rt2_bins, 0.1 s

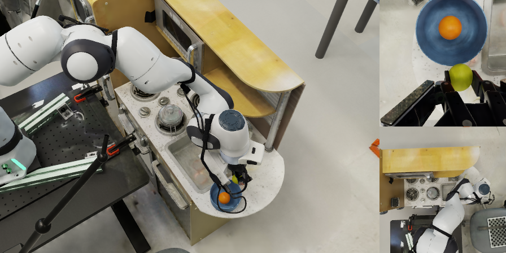R 616 -400 171, 11 -10 -99, 4 99 -9, 35. Camera 191 -794 1363, 28 46 -84, 86 -51 0

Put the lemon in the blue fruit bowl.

0 124 124 128 130 124 114 254
